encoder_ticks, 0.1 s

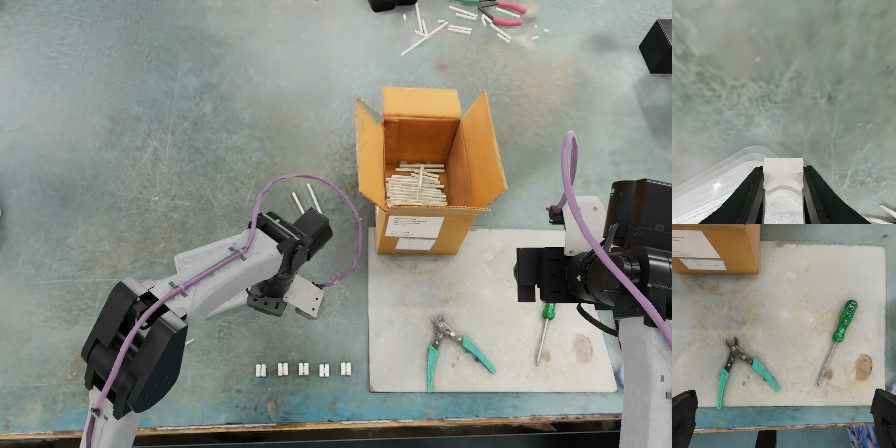R joints -13 75 91 -80 -5 -12, 275 -349 299, 44 -1 -90, 0 -100 1, 90. L joints -39 128 100 -69 -12 67, 333 76 48, 4 23 -97, -96 27 3, 18. Camera 12 -48 907, 49 0 -87, 0 -100 0
1898,2904,3081,1142,1992,1912,90,1605,3505,3190,1263,1917,2805,18

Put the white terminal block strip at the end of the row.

1898,2904,3081,1142,1992,1912,90,1572,3341,2989,1309,1936,2648,5
